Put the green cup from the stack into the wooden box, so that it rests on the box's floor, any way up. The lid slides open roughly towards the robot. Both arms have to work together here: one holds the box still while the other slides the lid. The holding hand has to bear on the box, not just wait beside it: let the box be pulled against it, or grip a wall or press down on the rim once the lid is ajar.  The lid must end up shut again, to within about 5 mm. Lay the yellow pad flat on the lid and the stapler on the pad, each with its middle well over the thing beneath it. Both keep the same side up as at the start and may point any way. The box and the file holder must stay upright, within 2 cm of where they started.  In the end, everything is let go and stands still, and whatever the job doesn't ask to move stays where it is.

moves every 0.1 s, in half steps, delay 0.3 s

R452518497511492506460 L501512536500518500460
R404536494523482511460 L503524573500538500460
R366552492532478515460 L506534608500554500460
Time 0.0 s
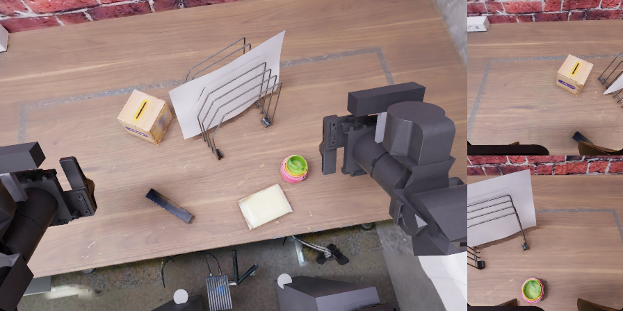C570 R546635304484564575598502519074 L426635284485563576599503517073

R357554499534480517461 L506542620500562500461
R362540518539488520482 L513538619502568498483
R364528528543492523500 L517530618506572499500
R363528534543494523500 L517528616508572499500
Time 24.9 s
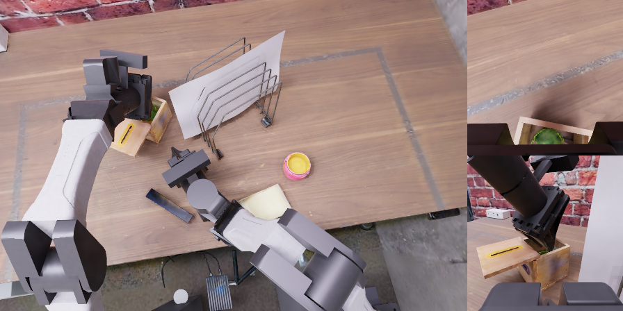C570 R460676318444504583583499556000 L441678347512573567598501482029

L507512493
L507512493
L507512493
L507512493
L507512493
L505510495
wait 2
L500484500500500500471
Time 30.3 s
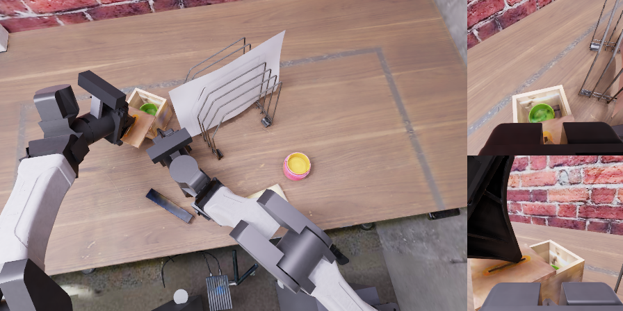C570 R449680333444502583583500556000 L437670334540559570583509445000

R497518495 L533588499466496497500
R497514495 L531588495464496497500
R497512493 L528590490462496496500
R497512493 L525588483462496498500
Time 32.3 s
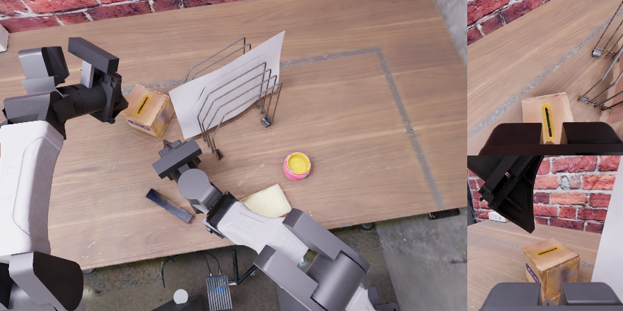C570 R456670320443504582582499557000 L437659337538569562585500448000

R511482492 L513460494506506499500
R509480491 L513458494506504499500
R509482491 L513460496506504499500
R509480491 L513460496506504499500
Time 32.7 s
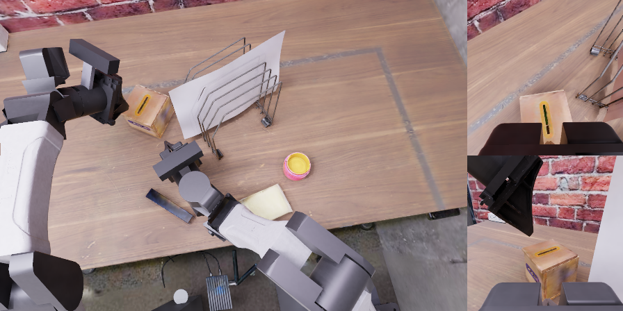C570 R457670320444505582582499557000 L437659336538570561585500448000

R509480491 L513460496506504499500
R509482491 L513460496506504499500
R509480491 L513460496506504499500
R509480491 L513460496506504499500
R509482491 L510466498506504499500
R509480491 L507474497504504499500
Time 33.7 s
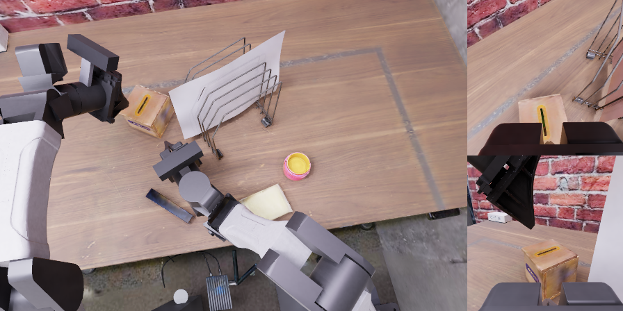C570 R457670320444505582583499556000 L438655336539568562584501446000

R507482493 L500494498
R503484496 L500494498
R500494498 L500494500
L500494500
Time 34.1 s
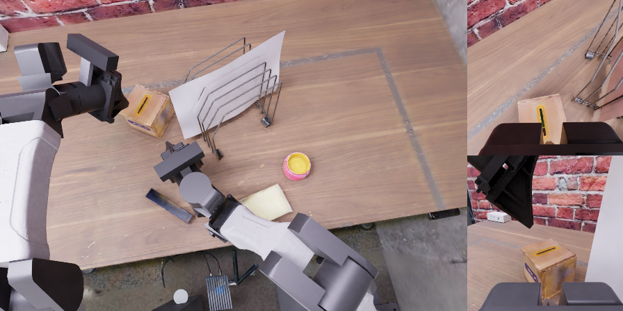C570 R458669319444505583583499556000 L438655335539568562584500446000

L500494500
L500494500
L500494500
L500494500
L500494500
R473502504495502495500 L490502525516508488500
R446500512491504493500 L480508552528516476500
R428500524491504495500 L473516575539522467500
R426512534489504494500 L461530587544522464500
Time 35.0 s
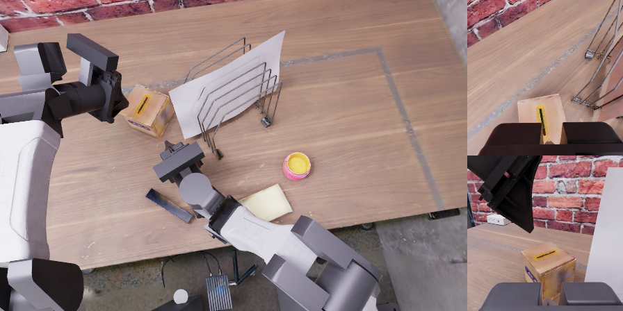C570 R458668319445505583583498555000 L439654336540568562584500445000

R453552542487504490500 L460552593542524462500
R477580547486504486500 L470562591540528459500
R491578535488504486500 L485560587540530459500
R498562530489504490500 L492546584545530458500
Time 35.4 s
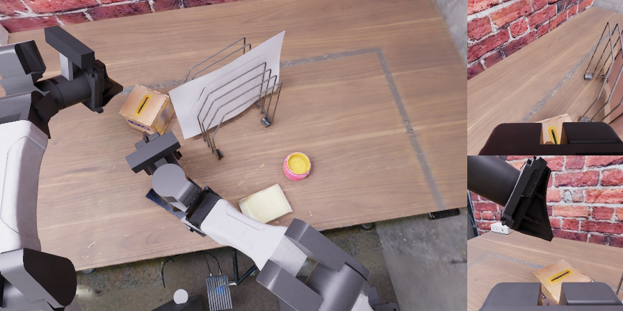C570 R445660323445503584584500555000 L433652347555545570578501438000

R501538522495502495500 L505544576544524462500
R499522520 L516548567544518464500
R499520518 L525552550532514472500
R500522516 L527554536525508479500
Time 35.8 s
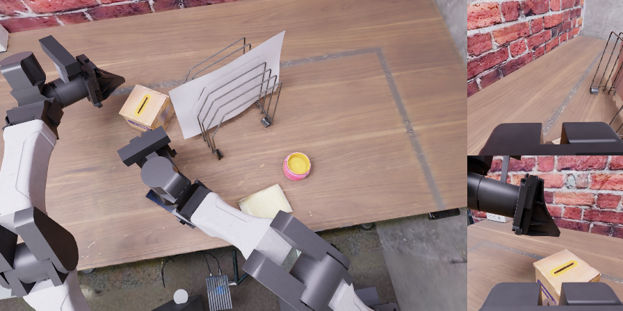C570 R443667325446510584584498554000 L432662358569524569571497430000

R500522516 L525542522516506486500
R500522516 L526528516511504492500
R500522516 L521518511509502495500
R500522516 L511520508
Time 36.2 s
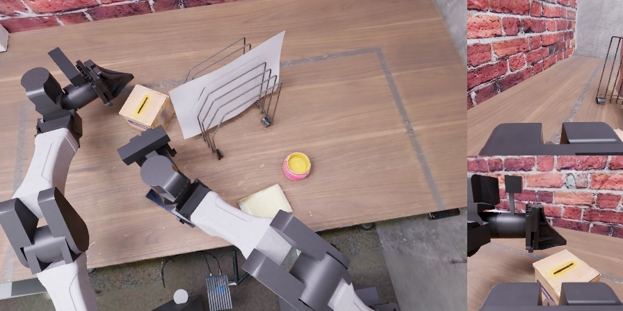C570 R443667325446510584584498554000 L434672366574504567567498426000

R500520514 L503530505
R499514508 L498536502
R496504501 L498540502494498497500
R494496499 L498542502494498497500
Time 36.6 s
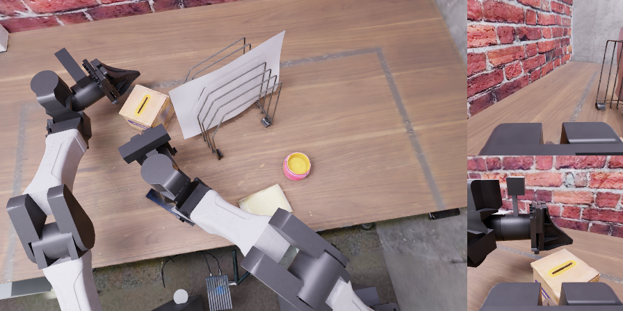C570 R444670327447511584585497553000 L437669367575500566566502425000

R494494497 L498542502494498497500
R496494497 L498542502494498497500
R496496497 L498542502492498497500
R496496497 L498542502492498497500
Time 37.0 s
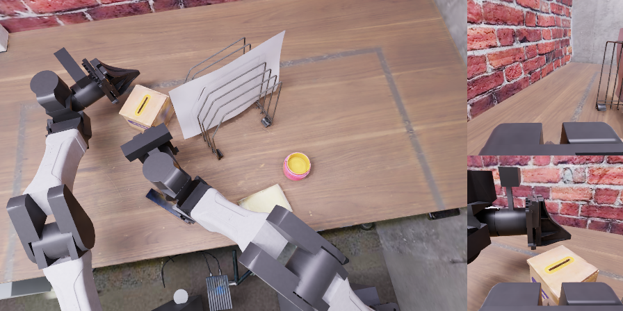C570 R444671327448512584585498553000 L437669367575499566566502425000

R496496497 L498542502492498497500
R496496497 L498542502492498497500
R496496497 L498542502492498497500
R496496497 L498540500494500497500
R496498497 L498530500
R496498497 L498514500
L498496502
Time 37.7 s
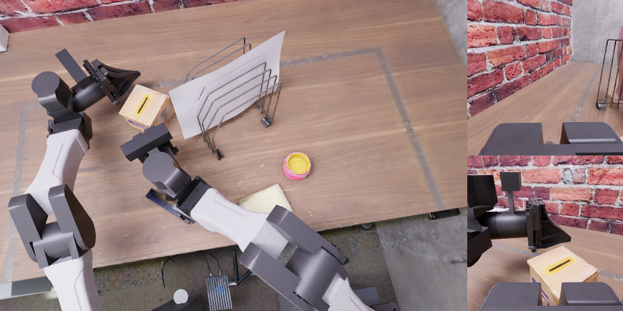C570 R444671327448512584585498553000 L437673367575500566566500425000

L498488502
L498488502
L498490502
L498490502
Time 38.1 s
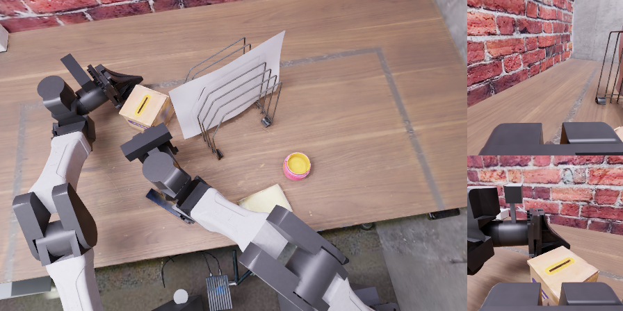C570 R444670327447511584585498553000 L437675367575501566566498425000

L498490502
L498490502
L498490502
L498490502
L498494500
L498496500
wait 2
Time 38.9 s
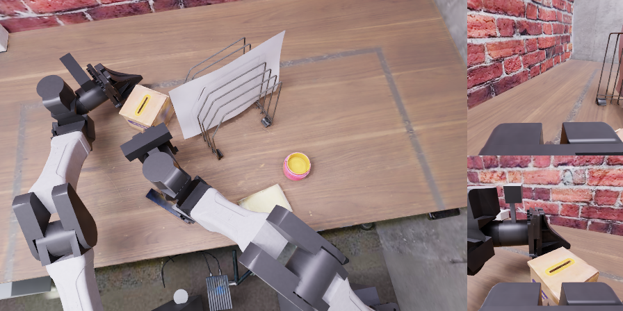C570 R444670328447511584585498553000 L437675367575500566566499425000

hold
R497504506 L501500494498502500500
R494504511 L506502489498508500500
R494506513 L511502483498512500500
R495506509 L513504480498514500500
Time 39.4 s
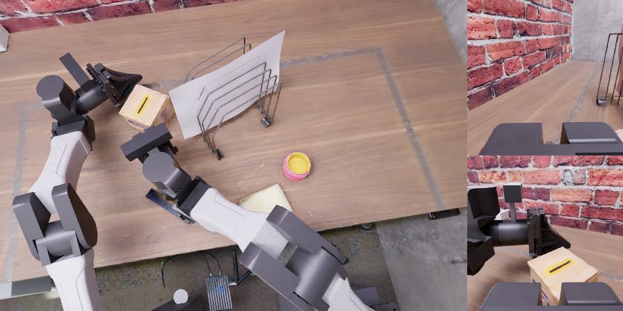C570 R444670328447511584585498553000 L437674367575500566566500425000

R499506506 L514504476498516500500
R503504505 L516504474498518500500
R506504503 L517504470498520500500
R506506503 L519504468498522500500
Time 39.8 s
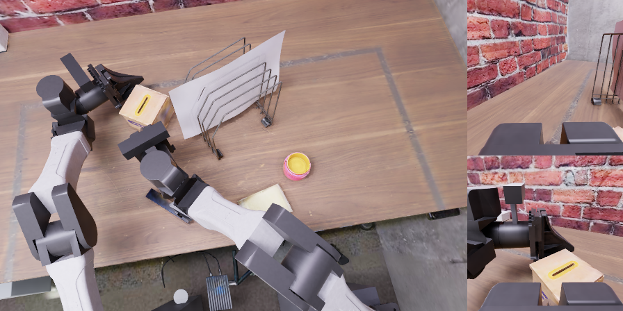C570 R442670329447510584584499554000 L438674366578500562562500422000

R506504503 L517504468498522500500
R506504503 L517506466498522500500
R506506503 L515508466498522500500
R506506503 L515510466498522500500
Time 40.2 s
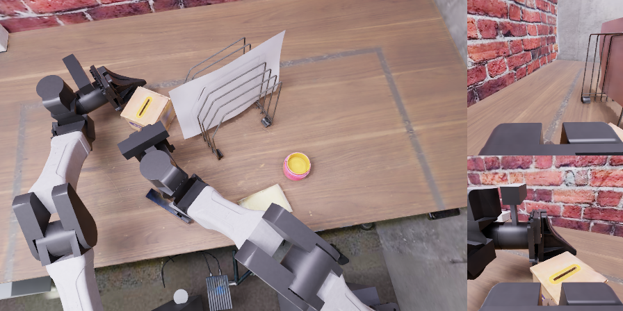C570 R442670329447510584584499554000 L441674362583500555555500417000

R506504503 L515512466498522500500
R506504503 L515514466498522500500
R506504503 L512516471498518500500
R508504503 L510516475496516499500
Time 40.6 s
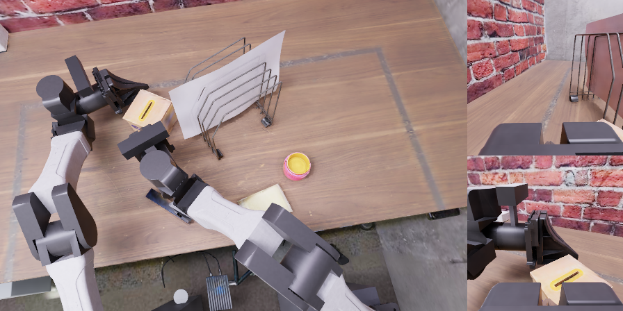C570 R442670329447510584584499554000 L443674359588499548548500412000

R508506503 L507516479496512499500
R508506503 L505516482496510499500
R508506503 L501516494496502499500
R507504505 L495514503496496499500
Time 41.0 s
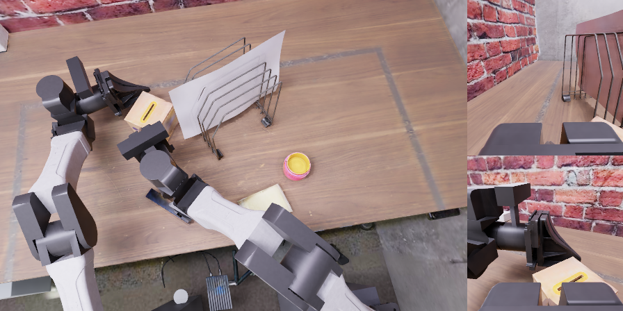C570 R441670328446510583584499555000 L444674357590499543543501410000

R507504505 L490510515496486499500
R508504503 L484508526496478499500
R506502499 L479508535496472499500
R503498494 L474506539496468499500
R501494490 L477506533496474499500
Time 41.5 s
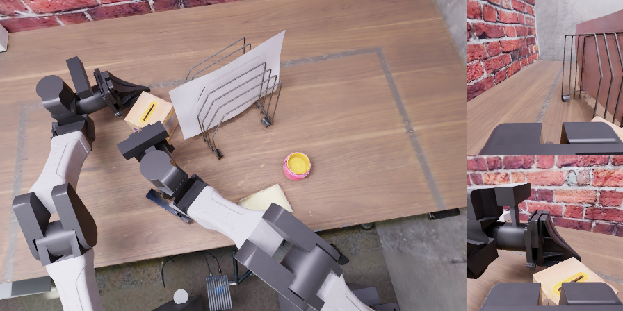C570 R441670328446510583584499555000 L443674358589499546546501411000

R500490486 L482506524494480499500
R502490488 L488506514496486499500
R503490490 L491506509496490499500
R503488490 L493506505496494499500
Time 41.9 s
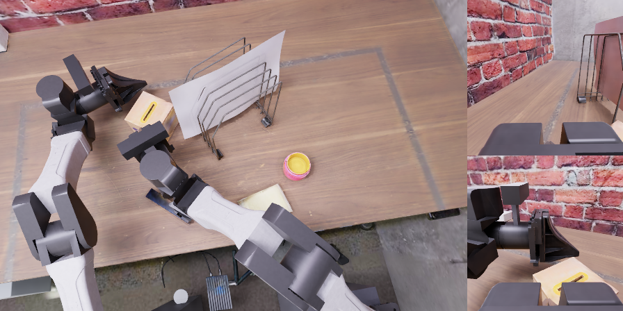C570 R441670328446510583584499555000 L440674363583499556556501417000

R503488490 L495506503
R503486492 L496506501
R505486493 L496506501
R505486493 L496506501
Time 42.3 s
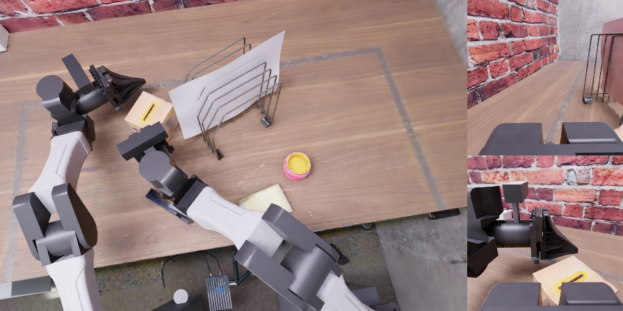C570 R441671328446511584584498554000 L440674364582499558558500418000

R505486493 L496506501
R505486493 L496506501
R505486493 L496506501
R503486492 L498504500
R503484494
R503482496
R504482499
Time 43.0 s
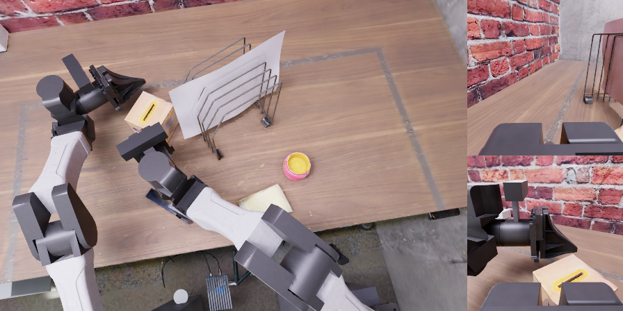C570 R442671328447512584584498554000 L440674364581500559559499419000

R504484499
R517482482502508502500 L490472501495496505500
R531482468503516505500 L481440503492492511500
R548486461505524505500 L475410494487488516500
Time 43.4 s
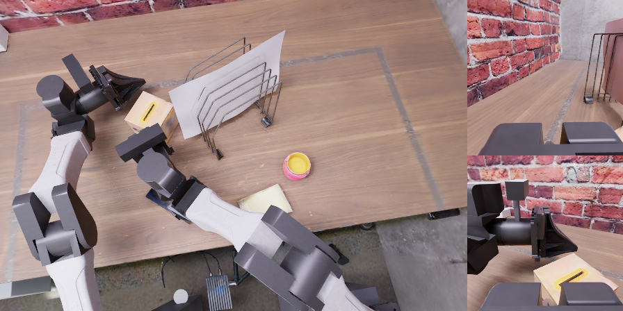C570 R441671327447512584584498554000 L440675364581500559559499419000

R553484467509532509500 L472372486491488523500
R560492491510536512500 L469368449487486534500
R565498514510540512500 L466388416480484541500
R554504534510532512500 L466430386469482544500
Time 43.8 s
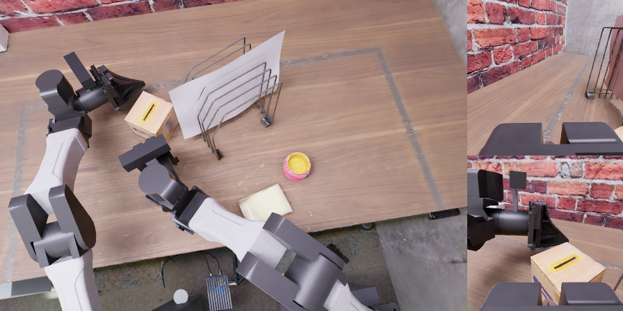C570 R447674321454514588588495547000 L438673363578510562562492422000

R538512546508520511500 L467474368459482544500
R528528555507512509500 L468506362451480545500
R527550563503508505500 L466520358447480545500
R516552559 L469514370453482542500
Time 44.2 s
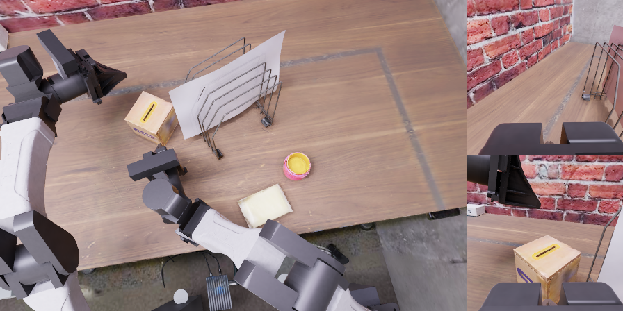C570 R453673321466509594594497534000 L434653351569530566569501428000

R501536551 L473500383460486537500
R484516538503496505500 L481492422476490527500
R475504533503494505500 L487494452485494516500
R474506526504494503500 L492498475493498509500
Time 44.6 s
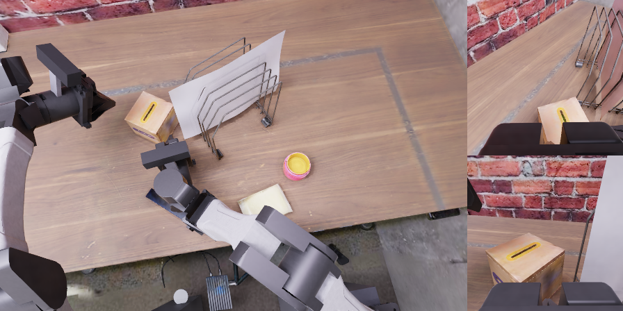C570 R458681330473510596596496528000 L429655332555557561575498434000

R476514523 L496498485497498506500
R481526521 L499494490
R483532520497496495500 L499492494
R485532518497498493500 L499486496
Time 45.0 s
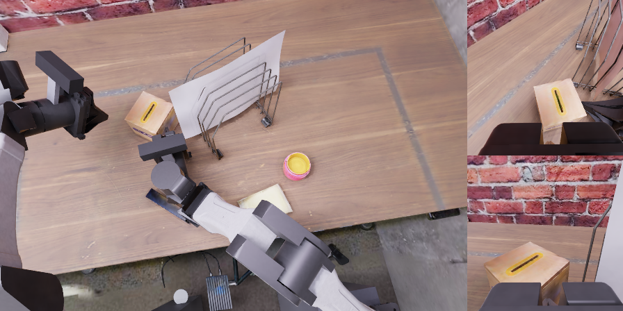C570 R454678333471506596596499529000 L428655328549564559577499436000

R487532516497498493500 L500482498
R492534513497498493500 L500482498
R495534509497496493500 L500480498
R499534508495496493500 L500480498
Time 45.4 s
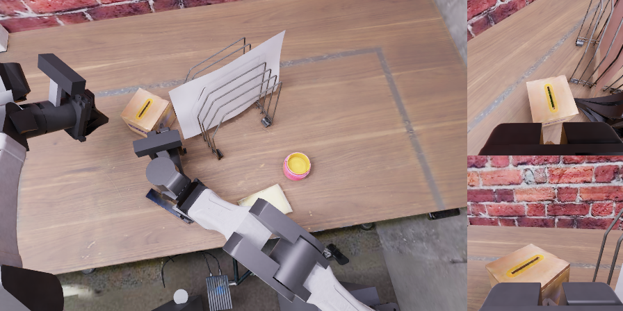C570 R451677335471505596596500529000 L427657327549565558577498437000

R499534506497496493500 L500480498
R499532506497498493500 L500480498
R499530508497498495500 L500480498
R499530508497498495500 L500480498
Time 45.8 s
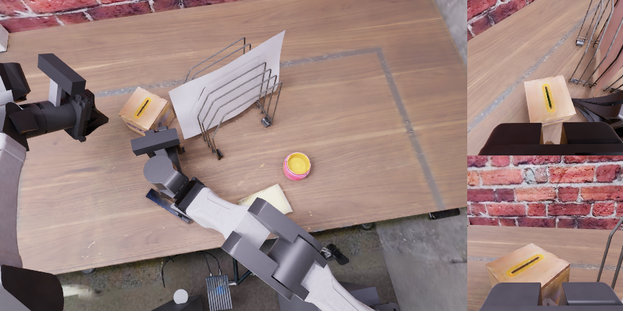C570 R451678335471505596596500529000 L427657327549565558577498437000

R499530506497496495500 L500480498
R499532506497496495500 L500482498
R499532506497496495500 L500484498
R501532506 L500490500
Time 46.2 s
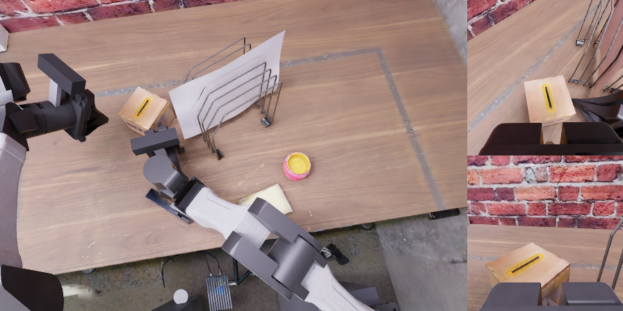C570 R451678335471506596596499529000 L427656327549565558577499437000

R501532506
R501532506
R501532506
R501532506
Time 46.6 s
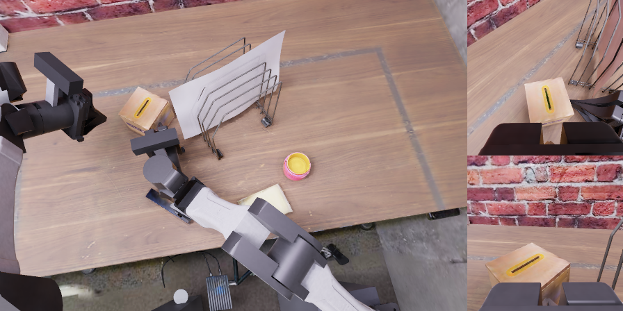C570 R451678335471506596596499529000 L427654326548565559577500437000

R501528506 L499498504
R501520506 L499498504
R499504504
R497492504
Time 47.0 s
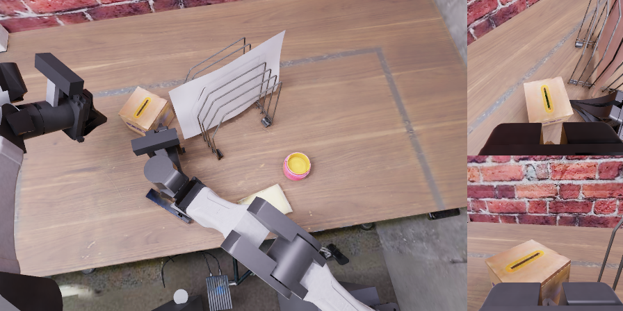C570 R451681336470508595595498530000 L427655326548565559577500437000

R496490501
R497490504
R498492502
R498492502
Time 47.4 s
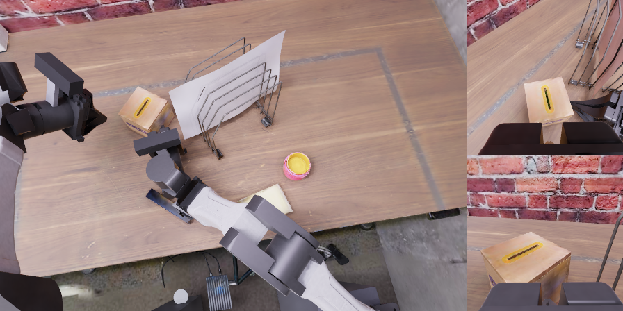C570 R451683336470509595595498531000 L427654326548565559577500437000

R498492502
R498492502
R498492502
R498494502
R500496502
R500496500
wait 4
R505478493
R512460486
R520440462 L505502497502502500540
R525416441 L507502495504504503540
R533394426 L530508476515518508537
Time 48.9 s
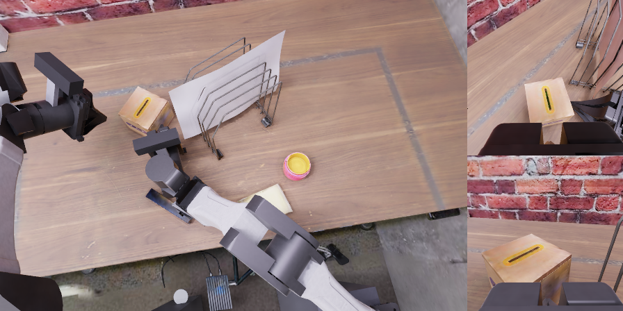C570 R451682336470508595595498531000 L427654326548565559577500437000

R535384414503502507500 L550508463526528514515
R567412405485498504500 L570508452538538520500
R597444403468496499500 L574498462547544521500
R627472408456494494500 L573494472553548522500
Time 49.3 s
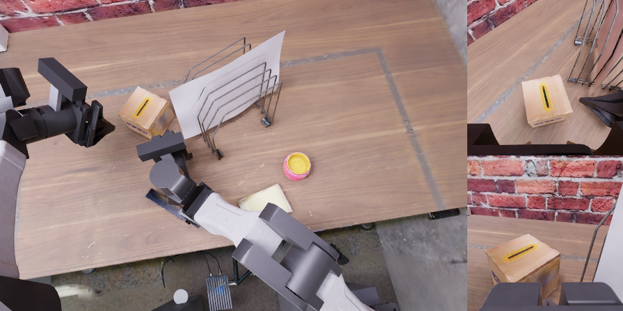C570 R456675329469511594595496532000 L429657323549565559575503434044

R636490413453492493500 L570494476553548522500
R642506416453492489500 L569498474553548522500
R644520412451490487500 L571500470551548522500
R643524410454490485500 L573500468552548520500
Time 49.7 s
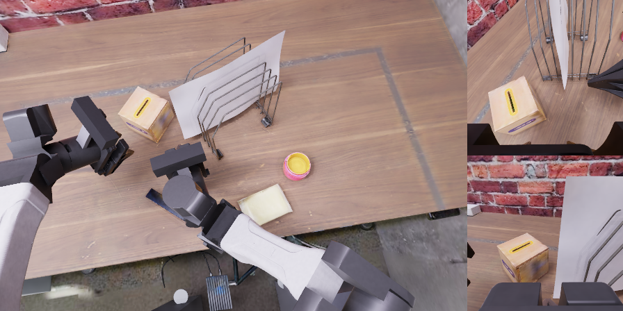C570 R472662313465524591594501535000 L441660312555560559557525422044

R643522410456488483500 L574500466552548520500
R645520410460488484500 L574502464552548520500
R645520410462488482500 L574502462552548520500
R647522409464488481500 L576502463550548519500
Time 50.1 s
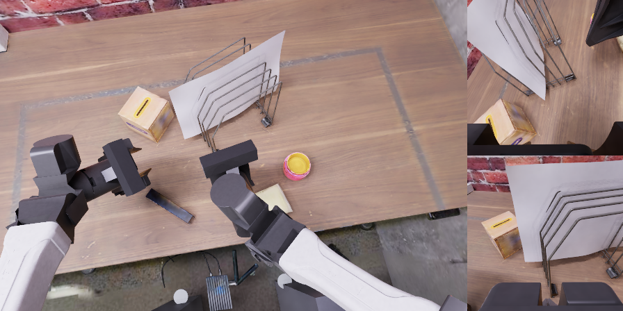C570 R495661302465543583593504537000 L451663304561554558535547419044

R645524408467488477500 L577502461549546521500
R640536412469488475500 L575502460549546521500
R634550417471488476500 L573504458549546521500
R582590450477488480500 L571506458547546521500
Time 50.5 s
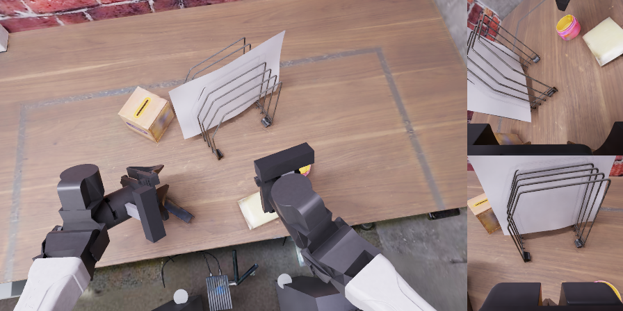C570 R515658294467554578593505537000 L461666296568550554514564424044

R533622483482486485500 L571508456547546521500
R497604495487486490500 L572508454547546521500
R487558506498488498500 L572510452547544521500
R485500518514492504500 L570510454547544521500
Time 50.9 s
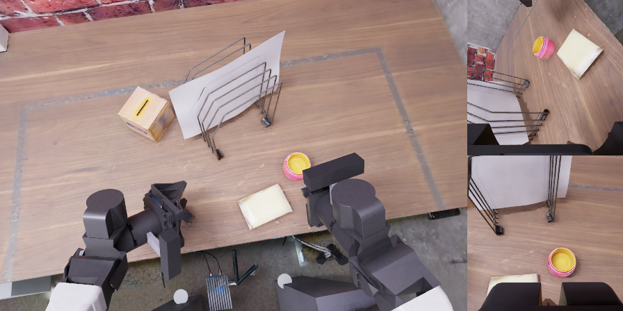C570 R536667286473566570594500535000 L474668287575546547487580442044

R486480524517494507500 L567512455547542521500
R490488513512496504500 L561524473540532518500
R493494505508496501500 L558536488532524513500
R495496503506496501500 L546542507521512509500
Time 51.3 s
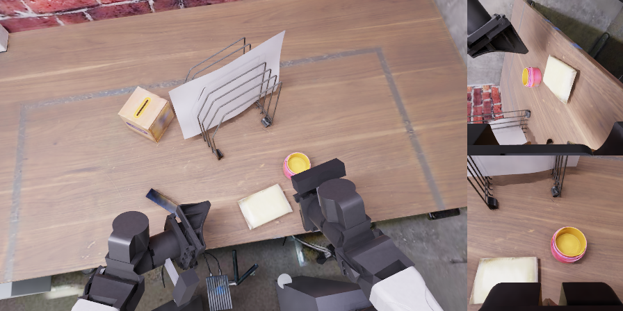C570 R535676286472571565592500539000 L484671279580545539469587462044

R497496504506498501500 L534546515511504506500
R497496504506498501500 L520528517508500501500
R495496503506498501500 L514516516506498499500
R495496503506498501500 L506510511
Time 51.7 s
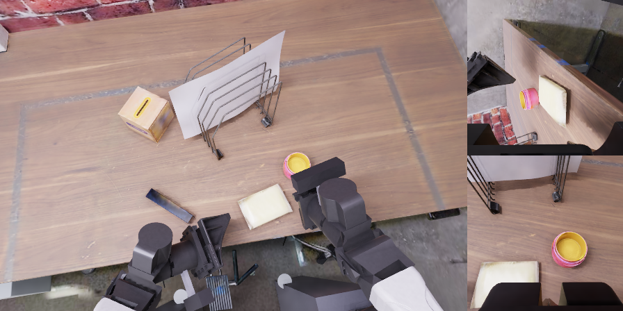C570 R534675286471569566592501539000 L493678276582546533458589479044

R497496504506498501500 L505510505
R497496504506498501500 L504514499
R497496504506498501500 L503518496
R495496503506498501500 L503520494494500501500
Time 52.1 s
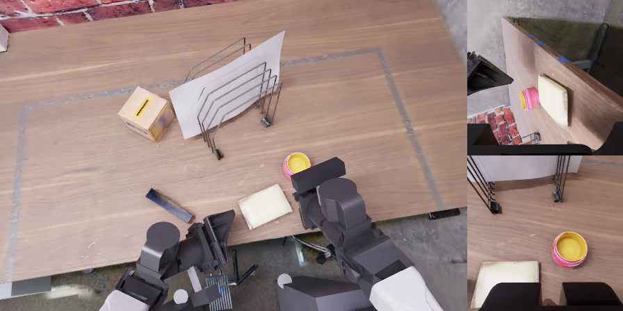C570 R534675286471569566592501539000 L495677278582544536459590484044

R497496504506498501500 L501520494492500501500
R497496504506498501500 L501522494492500501500
R497496504506498501500 L501522492492500501500
R495496503506498501500 L501522492492500501500
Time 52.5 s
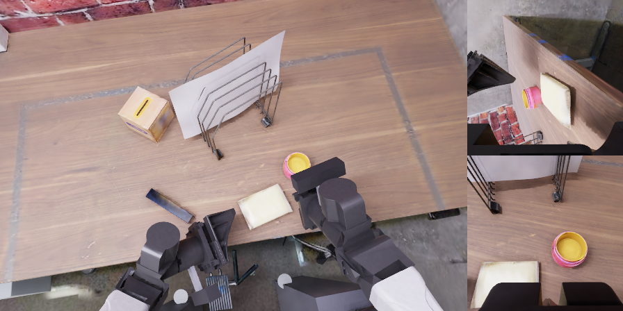C570 R534675286471569566592501539000 L495677279582543537459590485044

R495496503506498501500 L501524492492500503500
R498498502506498501500 L501522494492500503500
L501522494492500501500
L501522494492500501500
L501522494492500501500
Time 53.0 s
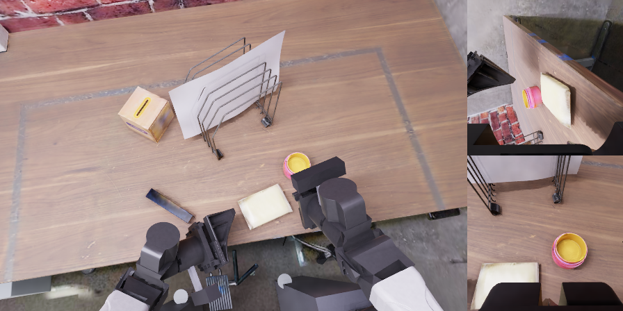C570 R534675287471569567592501539000 L495677279582543537459590485044

L501522492492500501500
L501522492492500501500
R500496502 L501524492492500503500
R500496502 L501524492492500503500
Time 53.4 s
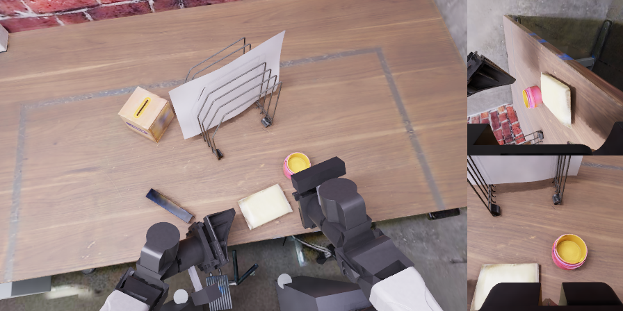C570 R534675287471568567592500540000 L495677279582543537459590485044

L503522494490500501500
L501522492490500501500
L501522492490502501500
L501522492490502501500
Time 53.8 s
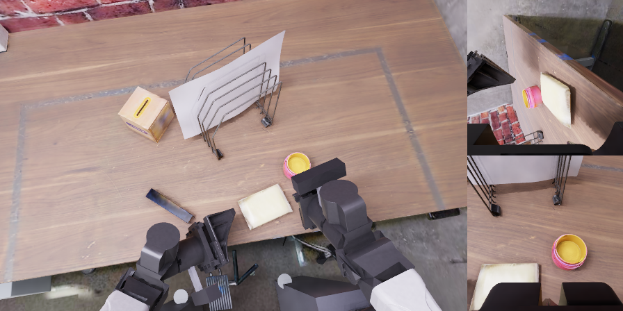C570 R534675287470567568592500540000 L495677279582543537459590485044

R492526513 L514540490492500501500
R484550528500498500500 L526558488490500501500
R478572537 L534570487490498501500
R474578541 L533566493492496501500
R477552535504496501500 L527542506498494498500
R477528531510496503500 L522526515501494496500
